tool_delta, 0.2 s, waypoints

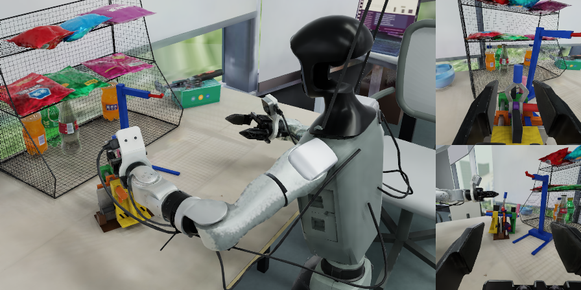R 48 558 1095, -90 -24 -37, -38 1 92, 81. L -214 514 909, -49 -1 87, 87 -4 49, 40. Camera 710, 0 49 87, 100 0 0

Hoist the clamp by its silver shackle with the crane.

R500500500500500500501 L499503515500499503494
